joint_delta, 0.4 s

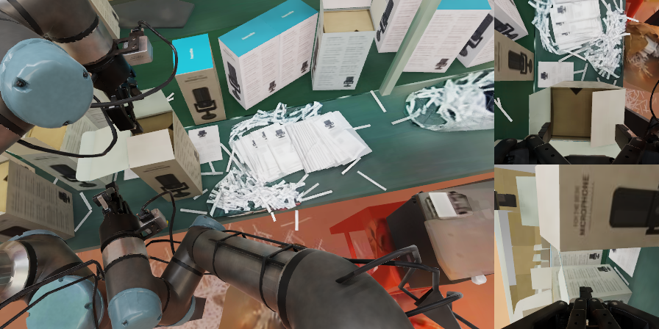R joints 163 -43 89 -209 -122 -80, 250 403 199, 74 62 -25, -20 -16 -97, 1. L joints 63 -107 107 -90 -90 -137, 390 338 302, 0 0 -100, -94 -34 0, 87. Camera 77 2 749, 44 16 -88, 18 -98 -9

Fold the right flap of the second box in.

R476517460521523491500 L542553487458499542501
